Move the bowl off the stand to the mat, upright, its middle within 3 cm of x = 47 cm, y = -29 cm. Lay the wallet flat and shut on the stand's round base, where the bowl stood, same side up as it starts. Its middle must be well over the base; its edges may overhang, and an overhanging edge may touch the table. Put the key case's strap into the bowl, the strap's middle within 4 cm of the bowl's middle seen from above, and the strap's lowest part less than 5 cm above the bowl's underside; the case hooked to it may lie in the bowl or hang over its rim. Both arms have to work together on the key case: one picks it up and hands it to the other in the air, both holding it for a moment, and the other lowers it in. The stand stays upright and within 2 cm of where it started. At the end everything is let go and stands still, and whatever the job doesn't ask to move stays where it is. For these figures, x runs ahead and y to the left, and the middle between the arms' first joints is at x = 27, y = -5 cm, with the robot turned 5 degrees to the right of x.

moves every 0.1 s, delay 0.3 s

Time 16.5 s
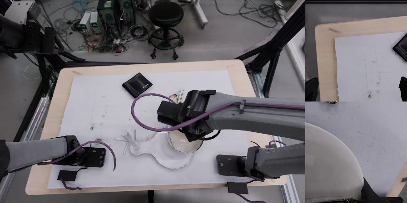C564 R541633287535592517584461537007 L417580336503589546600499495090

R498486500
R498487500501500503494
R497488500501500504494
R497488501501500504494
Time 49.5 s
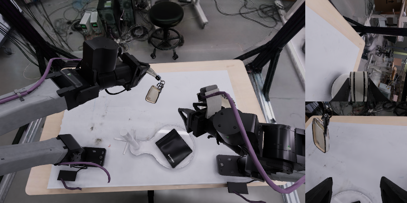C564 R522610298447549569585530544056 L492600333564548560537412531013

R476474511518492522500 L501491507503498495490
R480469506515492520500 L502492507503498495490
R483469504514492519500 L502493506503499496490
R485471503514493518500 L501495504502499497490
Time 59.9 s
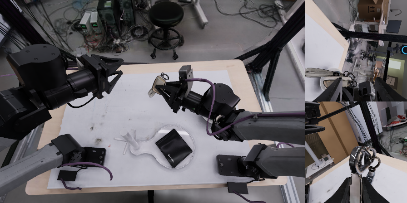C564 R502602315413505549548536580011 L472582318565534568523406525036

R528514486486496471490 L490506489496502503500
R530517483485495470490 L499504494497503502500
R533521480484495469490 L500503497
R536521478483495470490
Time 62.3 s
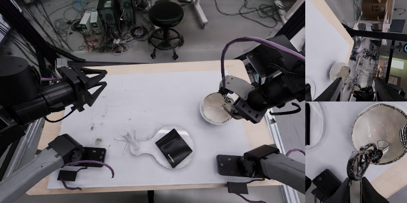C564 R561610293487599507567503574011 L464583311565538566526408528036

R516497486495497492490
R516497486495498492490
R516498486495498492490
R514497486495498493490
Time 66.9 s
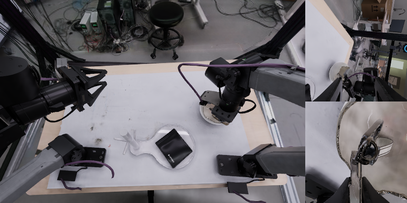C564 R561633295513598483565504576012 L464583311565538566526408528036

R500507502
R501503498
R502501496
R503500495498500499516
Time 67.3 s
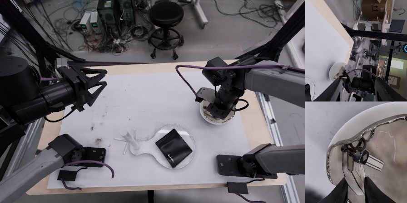C564 R558638301510599492565500576018 L464583311565538566526408528036

R502499496498500499516
R502499496499500499509
R502499496
R502499497
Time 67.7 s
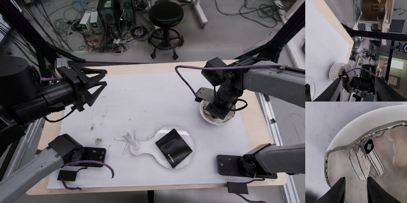C564 R558639302510599492565500576029 L464583311565538566526408528036

R501499498
hold
hold
hold
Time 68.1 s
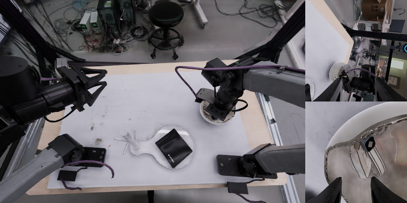C564 R558639301511599491565500576033 L464583311565538566526408528036

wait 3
R500487500
R500475500
R500460501
R499451503
R505448499502500503500
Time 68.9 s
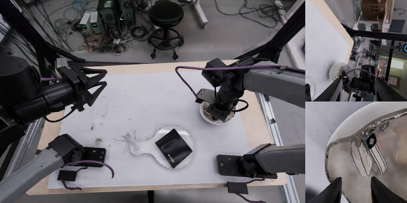C564 R559638300511599490565501576033 L464583311565538566526408528036

R511449493502500504500
R518453488503500507500
R520456487505499510500
R513471489503498508500
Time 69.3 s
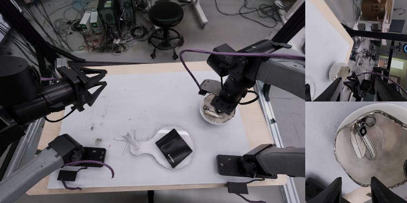C564 R559624302509599494565499576033 L464583311565538566526408528036

R504484493501496505500
R496495498499495503500
R494498502499496503500
R494498503500497503500
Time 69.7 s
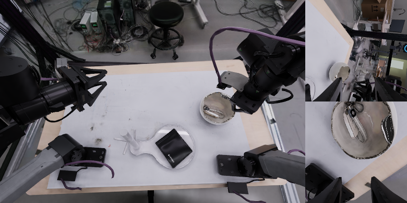C564 R566611298503600500568498573033 L464583311565538566526408528036

R494498504500497503500
R495498504500498503500
R496498504
R498499502
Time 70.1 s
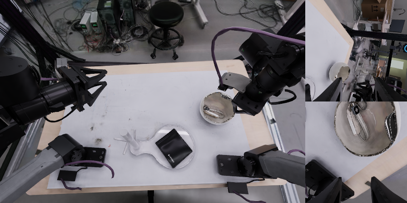C564 R566611298502600499567499575033 L464583311565538566526408528036

R499500502
R500500501
hold
hold
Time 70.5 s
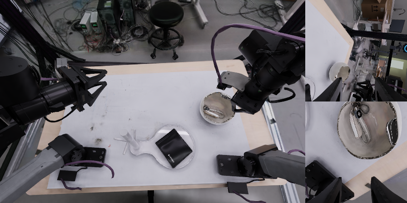C564 R565610298500600499565501576033 L464583311565538566526408528036

hold
hold
hold
hold
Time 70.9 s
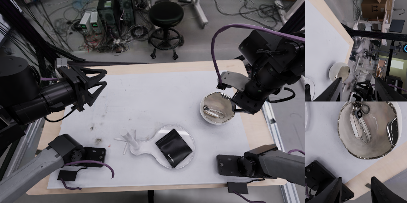C564 R564610298500600499565501576033 L464583311565538566526408528036

hold
hold
hold
hold
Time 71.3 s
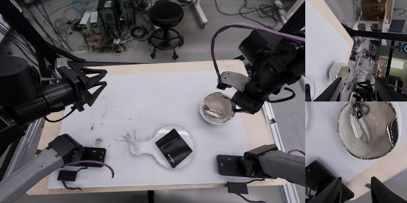C564 R564610298500600499565501576033 L464583311565538566526408528036

hold
hold
hold
hold
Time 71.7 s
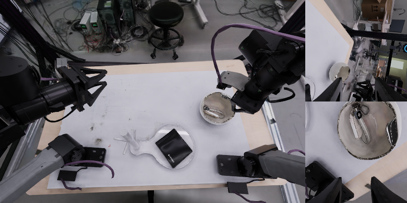C564 R564610298499600499565501576033 L464583311565538566526408528036

done
